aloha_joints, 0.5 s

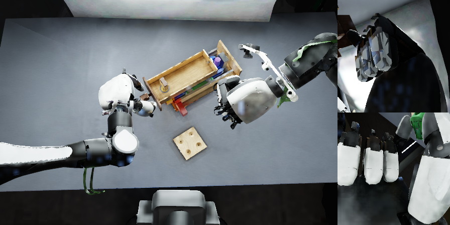R joints -10 -59 81 64 -90 145, 407 -127 199, 14 11 -98, 64 -77 0, 17, tips 38 93 68, 40 51 74, 25 72 4, 39 72 -9, 55 69 -26. L joints 32 -72 44 88 79 -80, 435 90 109, 43 -76 -48, 86 50 -2, 43, tips 28 -103 71, 31 -37 72, 17 -69 6, 32 -69 -7, 46 -70 -20. Camera 155 8 867, 29 2 -96, 0 -100 -2
[0.561, -1.248, 0.769, 1.536, 1.384, -1.393, 0.44, 0.028, -0.103, 0.071, 0.031, -0.037, 0.072, 0.017, -0.069, 0.006, 0.032, -0.069, -0.007, 0.046, -0.070, -0.020, -0.175, -1.030, 1.422, 1.112, -1.571, 2.530, 0.17, 0.038, 0.093, 0.068, 0.040, 0.051, 0.074, 0.025, 0.072, 0.004, 0.039, 0.072, -0.009, 0.055, 0.069, -0.026]

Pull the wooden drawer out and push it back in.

[0.590, -1.271, 0.801, 1.547, 1.376, -1.411, 0.00, 0.030, -0.095, 0.069, 0.031, -0.045, 0.069, 0.017, -0.069, 0.006, 0.032, -0.069, -0.007, 0.046, -0.070, -0.020, -0.175, -1.030, 1.422, 1.112, -1.571, 2.530, 0.00, 0.038, 0.093, 0.068, 0.040, 0.051, 0.074, 0.025, 0.072, 0.004, 0.039, 0.072, -0.009, 0.054, 0.069, -0.026]
